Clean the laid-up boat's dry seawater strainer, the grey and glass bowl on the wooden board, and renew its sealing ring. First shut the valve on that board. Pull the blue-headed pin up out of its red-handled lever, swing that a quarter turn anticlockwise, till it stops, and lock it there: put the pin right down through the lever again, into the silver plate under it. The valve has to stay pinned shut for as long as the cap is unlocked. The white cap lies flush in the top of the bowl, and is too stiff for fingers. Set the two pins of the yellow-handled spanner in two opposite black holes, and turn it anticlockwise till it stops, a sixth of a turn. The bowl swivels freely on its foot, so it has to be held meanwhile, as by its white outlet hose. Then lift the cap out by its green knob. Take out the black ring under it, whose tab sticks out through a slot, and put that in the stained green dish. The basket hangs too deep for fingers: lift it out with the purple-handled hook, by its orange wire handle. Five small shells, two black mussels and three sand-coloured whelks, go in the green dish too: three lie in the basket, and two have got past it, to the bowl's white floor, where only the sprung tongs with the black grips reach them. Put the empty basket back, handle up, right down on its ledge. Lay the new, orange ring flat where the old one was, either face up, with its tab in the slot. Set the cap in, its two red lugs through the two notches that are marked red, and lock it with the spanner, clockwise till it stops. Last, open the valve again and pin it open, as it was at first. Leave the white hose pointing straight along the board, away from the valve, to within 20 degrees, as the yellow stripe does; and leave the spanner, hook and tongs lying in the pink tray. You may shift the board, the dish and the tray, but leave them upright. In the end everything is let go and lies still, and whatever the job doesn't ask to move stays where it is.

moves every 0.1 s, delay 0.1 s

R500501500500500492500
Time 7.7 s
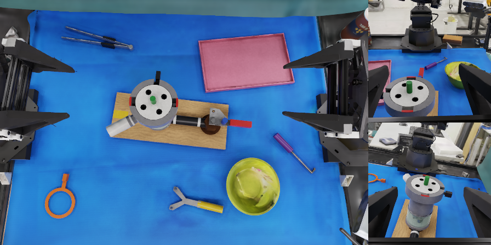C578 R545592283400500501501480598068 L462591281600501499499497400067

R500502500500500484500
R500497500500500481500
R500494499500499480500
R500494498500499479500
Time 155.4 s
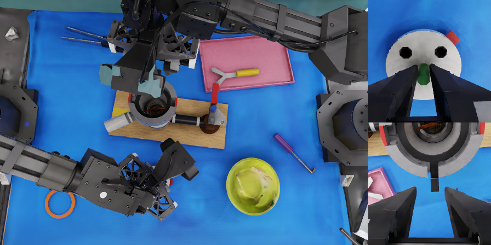C578 R493620302500599490402502520028 L489661247511599511565502424010

R501498500
R501498501
R501498500
R501498501
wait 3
R501508502500498499500
R502515505500497498500
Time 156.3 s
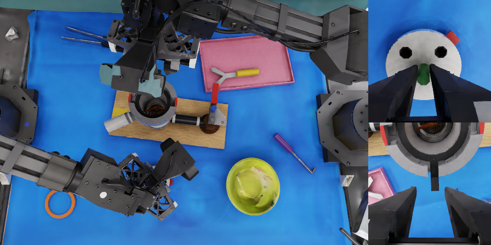C578 R493619302500599490402502520028 L489661247511599511565502424010

R502519506499496497500
R501515505500498497500
R501516506
R500518505500501498500
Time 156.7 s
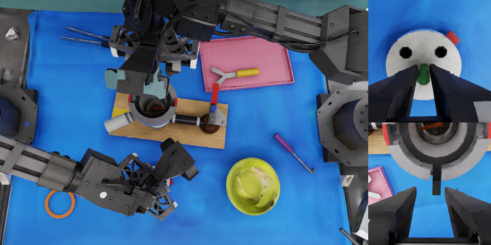C578 R493622302501599489401503515028 L489661247511599511565502424010

R499520505
R498518505500500500500
R499517505
R499515505
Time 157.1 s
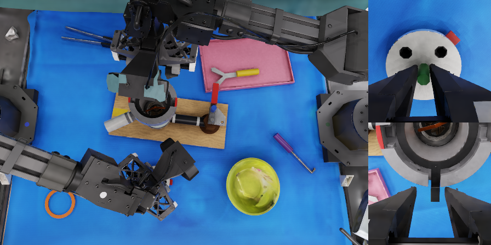C578 R493626302501599490401503515028 L489661247511599511565502424010

R498509505
R497507506500501501500
R498507506
R499506506
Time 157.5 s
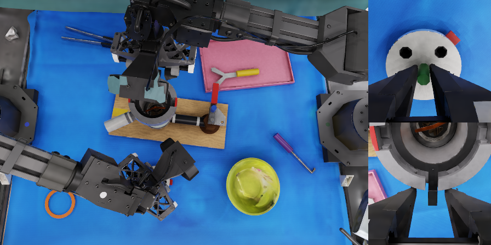C578 R492627302500599490401501514028 L489661247511599511565502424010

R500505505
R501504505
R500504504
R501504504
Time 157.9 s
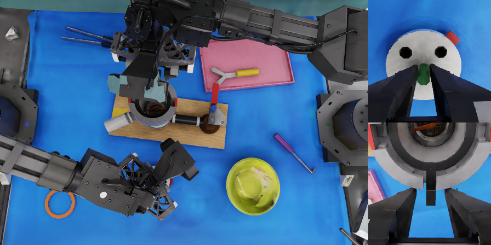C578 R492628303499599490401501515028 L489661247511599511565502424010

R500503502
R500504501
R500503500500500499471
R499503499500500499471
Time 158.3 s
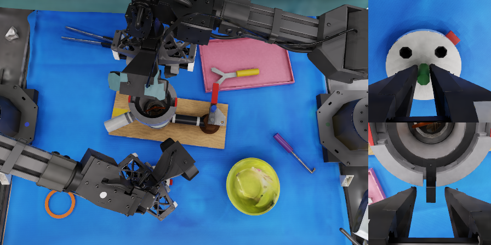C578 R492628304499599490401501515022 L489661247511599511565502424010

R500503500500500499484
R500502500500500499492
R499502500500500500492
R499503500500500500492
R499503500
R500503500
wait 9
R498498499503500500492
R496495497507500500492
R496491497510500500492
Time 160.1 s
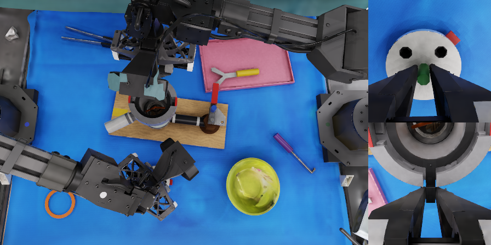C578 R492628304500600491401501515008 L489661247511599511565502424010

R496489497511500500492
R497485498512501500492
R497483498513501500492
R498480498513501501492
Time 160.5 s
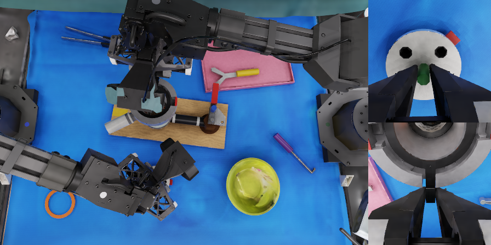C578 R491627304503600504401502514008 L489661247511599511565502424010

R499480499512501501492
R499481501510500501492
R498482502507500501492
R497480505505501503492
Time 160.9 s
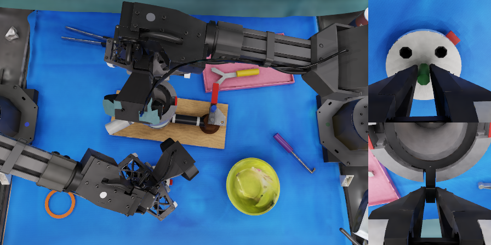C578 R491624304505599515401503514008 L489661247511599511565502424010

R495476508503501505492
R500470509502501504492
R505464510502502501492
R505467510502502502492
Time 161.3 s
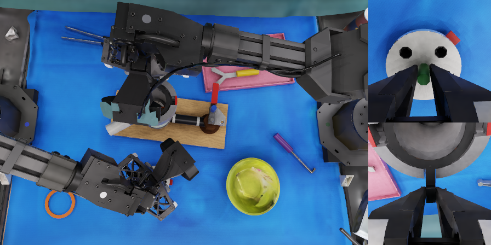C578 R491621304506598517401503513008 L489661247511599511565502424010

R504480509
R502489505
R501489502
R500489501
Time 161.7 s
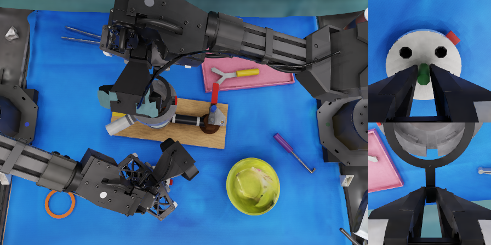C578 R492617306506598518401503515008 L489661247511599511565502424010

R500490501
R501493500
R501495500
R501495500
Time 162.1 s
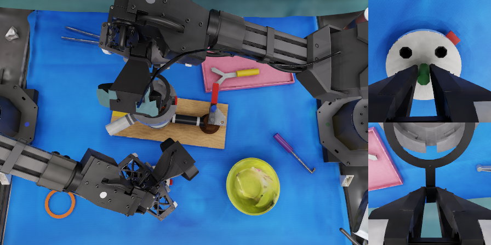C578 R492615306505598519401502515008 L489661247511599511565502424010

R501495500
R500496499
R500497499
R500496500
R500497501
R500496500
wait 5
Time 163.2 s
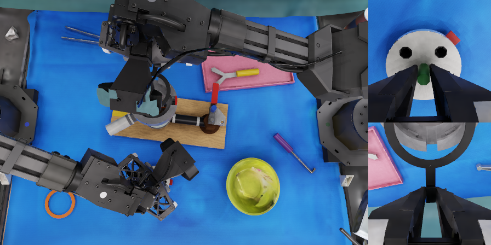C578 R492615306505598519401502515008 L489661247511599511565502424010

hold
L500500500500500500519
L500500500500500500519
L500500500500500500515
hold
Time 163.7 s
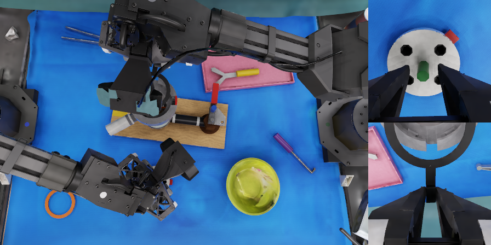C578 R492615306504598519401502515008 L489661247511599511565502424027

hold
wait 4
R508495489498508501492 L504491498499501498500
R516492479497515501492 L507481497498500496500
R519494475496520503492 L507473497498500496500
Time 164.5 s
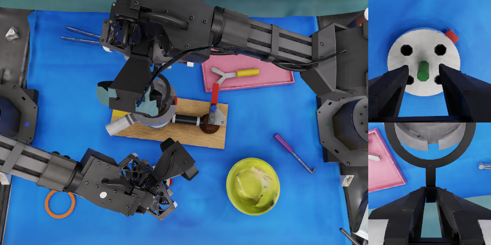C578 R493613306505598518402501521008 L489661247511599511565502424028

R517501473495521503492 L507467497498500496500
R514505476496519502492 L495464495499500498500
R512507479496517501492 L484463494
R512508482496515500492 L476465492
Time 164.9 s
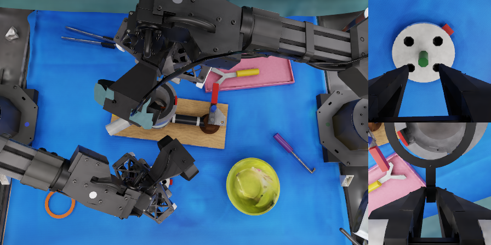C578 R499611298503599513411497545008 L488652247512599511565500424028

R512507483496515500492 L469472492
R512508482497515500492 L464478493500500501500
R512508482497515500492 L462481492
R508507486498509500492 L475487494
